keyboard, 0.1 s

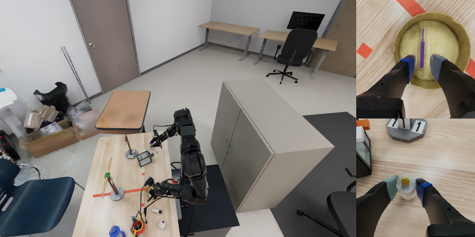R -225 1066 876, -83 50 -25, -29 0 96, 24. L -162 1079 495, -40 87 30, 61 0 79, 19. Camera 1116, 0 66 75, 100 0 0

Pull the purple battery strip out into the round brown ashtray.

R> z22
